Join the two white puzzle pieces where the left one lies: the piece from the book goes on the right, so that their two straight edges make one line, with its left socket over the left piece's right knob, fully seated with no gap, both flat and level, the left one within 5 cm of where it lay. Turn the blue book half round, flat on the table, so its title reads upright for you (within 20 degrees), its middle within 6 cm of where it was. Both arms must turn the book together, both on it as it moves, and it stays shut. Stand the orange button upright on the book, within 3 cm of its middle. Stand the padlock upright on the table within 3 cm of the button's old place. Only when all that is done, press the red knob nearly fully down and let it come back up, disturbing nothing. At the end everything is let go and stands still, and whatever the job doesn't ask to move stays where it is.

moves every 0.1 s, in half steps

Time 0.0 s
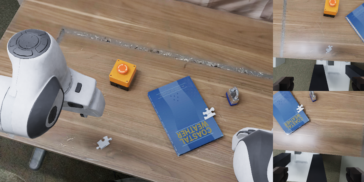C564 R576687293500600498598499480079e551602182 L457688323501600501597499478079e429602211

R500506506500492500495 L495500504
R498512513500486500495 L490502509
R496526528502468501494 L479504521499500498500
R492542544502456501494 L466506533501500496500
R490564564503436503495 L448510551
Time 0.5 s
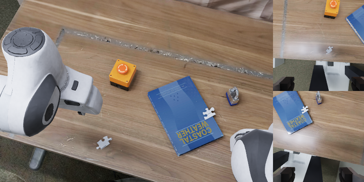C564 R575689297500600501600500495061e552601185 L455687325503600501598497479078e429602212

R488582579503422503496 L435516563498502494500
R487596591501412504494 L428518574499504496500
R490602599501406502495 L425522579499504496500
R490602605501402502506 L424522581499504496500
R491602609501400502500 L424522583497504497500
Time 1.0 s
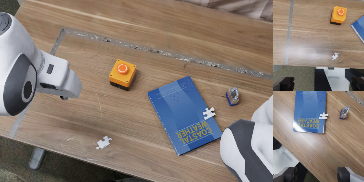C564 R572703311497600505587500550054e559596205 L443689336509600503597492478078e429598222

R489602612501400502500 L424522583497504497500
R487604612501400504500 L424522583497504497500
R485604613500400506500 L424524583498504494500
R488606614500400506500 L427524584498504492500
R488606614500400506500 L429524584498502492500
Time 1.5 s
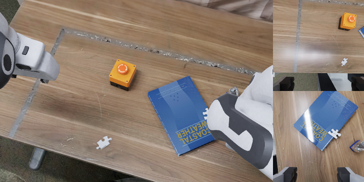C564 R569719328491600503539501592054e560598233 L429691349512599502597489477078e430596237

R489608616499400504500 L429524584498502492500
R485608613499402504500 L431522583498502492500
R483610611500404506500 L433522583500502492500
R485610598500418506500 L439522575498502492500
R491608588498428509500 L447522566498502492500
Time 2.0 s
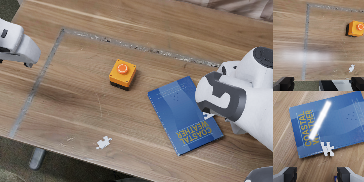C564 R567735345490599497481501598054e559608257 L417693361516599503596485477078e430596251

R495598568498446507500 L461518551496502495500
R497586553498460507500 L473514537496502495500
R498566536500476506500 L486510523496504495500
R499550523499486504500 L493508512496504495500
R499530517501492504500 L495506506496502495500
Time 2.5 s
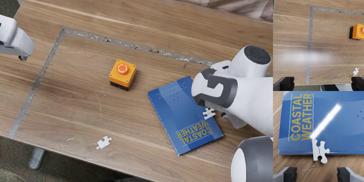C564 R566748351489599493461502592054e561617269 L413695367517599503596484476078e431597258

R498518513 L497506503496502495500
R497512511 L497504503
R498510509 L497504503
R498512509 L499504502
R500512506
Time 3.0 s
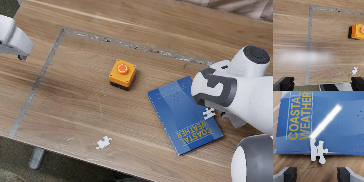C564 R566748352488599494459501591054e561618270 L412695367519598502595482475078e431597260

R500510506
R499508504
R499502502
hold
hold
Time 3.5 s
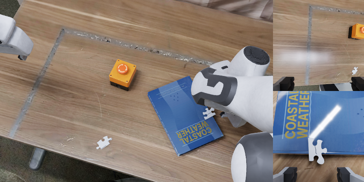C564 R566750353487599494459500591054e562619271 L412695367519598502595482475078e431597260

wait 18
R499500496
R499506496499500498495
R496510495499500498495
R493520496499500498494
R491528497
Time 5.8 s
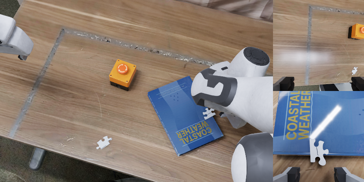C564 R566750352487599493459501591046e562619271 L413695367519598501595482475078e431597260

R490528501
R490532503501500496500
R492534507
R493532506
R496534507
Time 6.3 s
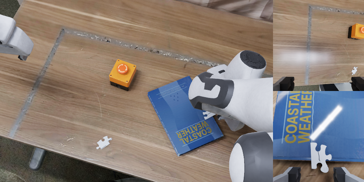C564 R565753351488599493459501591044e561620272 L413695367519598502595482475078e431597260

R498534507
R498532507
R498530509
R497526509
R497522509
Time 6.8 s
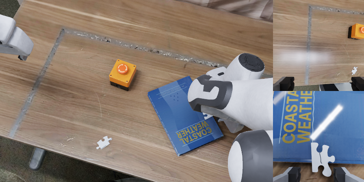C564 R565755350488599493459502591044e561621273 L413695367519598502595482475078e431597260

R497518511
R497516511
R497516511
R497516511
R497516509
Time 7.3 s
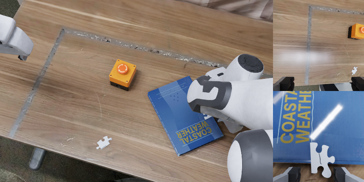C564 R564756350488599494459501591044e561621273 L413695367519598502595482475078e431597260

R497512509
R498508509
R500502508
R500502508
R502502506
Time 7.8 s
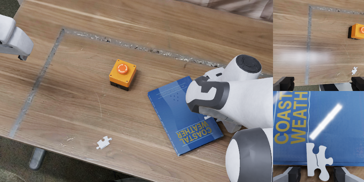C564 R564758351489599494459501591044e561623274 L413695367519598502595482475078e431597260

hold
hold
hold
R501496498
R501496498
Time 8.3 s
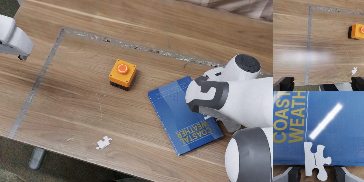C564 R564758352489599494459501591044e561623275 L413695367519598502595482475078e431597260

R501496498
R501496498
R501496498
R501496498
R501496498
R501496498
R501498498
R501498498
R501498498500500500495
R501498498500500500495
R501498498500500500491
R501498498500500500491
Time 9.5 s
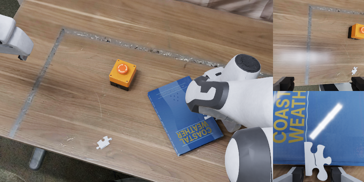C564 R564758352489599494459501591031e561623275 L413695367519598502595482475078e431597260

R501498498500500500495
R501498498500500500494
R501498498500500500494
R501498496500500500494
R499498496498500501505
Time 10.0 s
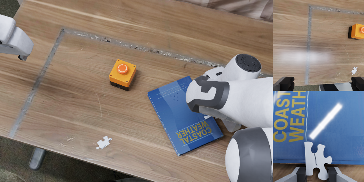C564 R564758352489599494459501591026e561623275 L413695367519598502595482475078e431597260

R499500496
hold
hold
hold
hold
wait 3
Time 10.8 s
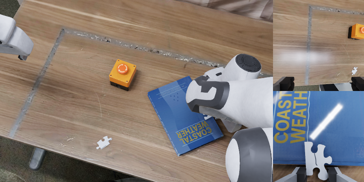C564 R564758351489599493459502591026e561623274 L413695367519598502595482475078e431597260

R500494500
R500490500
R496480499
R493472498501500498500
R469466493505498494500
R446464487506498492500
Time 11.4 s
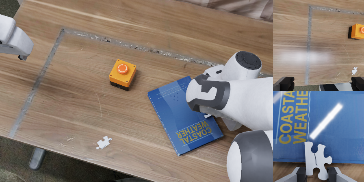C564 R563754351490599494459502591026e559620272 L413695367519598502595482475078e431597260

R404470478509496487500
R374478470511494482500
R348488466515494479500
R334496462518494478500
R330502461518494478500
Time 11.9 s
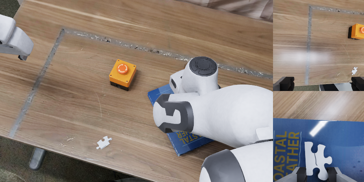C564 R537750346502600497456503590026e547616267 L413695367519598502595482475078e431597260

R330506461517492480500
R332508462514492485500
R335512465514492490500
R345518469511492495500
R350526473510492497500
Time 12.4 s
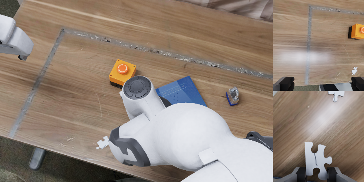C564 R505750335510599503451503587026e532616261 L413695367519598502595482475078e431597260

R373536486508494500500
R391546497506494500500
R421552509
R445554518
R465548523
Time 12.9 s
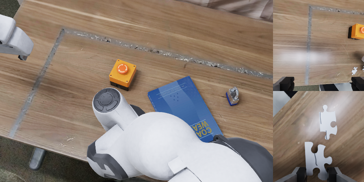C564 R490754331511599505449502586026e524619260 L413695367519598502595482475078e431597260

R476542524
R477532521
R478524519
R480520518
R482518516
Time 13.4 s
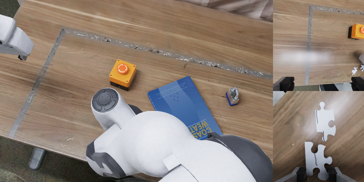C564 R489757332512599504449502586026e523622262 L413695367519598502595482475078e431597260

R481518514
R481520514
R483518513
R488516508
R491510505
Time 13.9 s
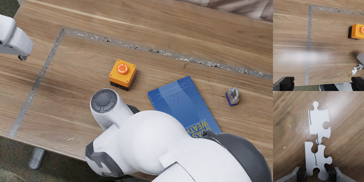C564 R487759334511599506448500586026e521624263 L413695367519598502595482475078e431597260

R496502501
hold
R500494500
R502494499
R503494497
R503496497
R503496497
R503496497
R503496497
R503496497
R503496497
R503496497
R503496497
R503496497
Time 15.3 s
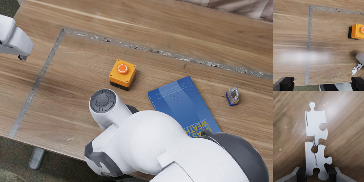C564 R486759335510599507448500585026e521624264 L413695367519598502595482475078e431597260

R503498497
R503498497
R503500497
hold
hold
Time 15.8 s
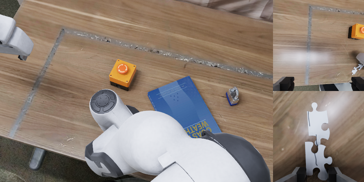C564 R487759334510599507448500586026e521624263 L413695367519598502595482475078e431597260

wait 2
R498502501
R494502502
R492504500500498500500
R490506501
R486508502499496498500
R484508501
R486508502
R486508502
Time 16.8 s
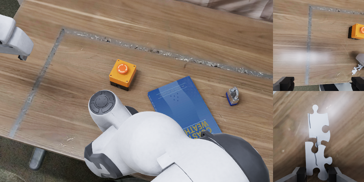C564 R486759334510599507447500585026e521624263 L413695367519598502595482475078e431597260

R489508505
R491508505
R491508505
R491508505
R491508505
R493508504
R495510504
R497508503
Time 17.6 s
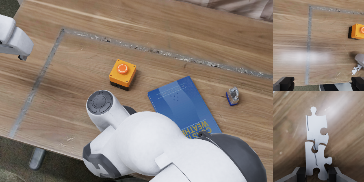C564 R485760334511599507447500585026e520625263 L413695367519598502595482475078e431597260

R499506502
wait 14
R502496499
R502496499
R502496499
R502496499
R501496498
R501496498
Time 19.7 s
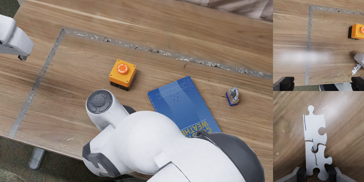C564 R484760335511599507447500585026e520625264 L413695367519598502595482475078e431597260

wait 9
R500502500
hold
hold
hold
hold
hold
R498502501
hold
hold
hold
hold
R499502502
R499502502
R499502502
R499502502
R499502502
R499502502
R499502502
R499502502
R499502502
R499502502
hold
hold
hold
hold
hold
hold
hold
